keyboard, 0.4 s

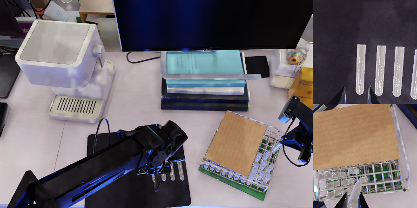R 300 703 340, -53 82 22, 55 13 83, 10. L -40 807 315, -4 97 25, 99 1 14, 22. Camera 866, -3 84 55, 100 4 0

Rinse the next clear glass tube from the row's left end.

R> d2 f9 i2 q5 l7 x6 L> d1 f2 s1 e2 x1
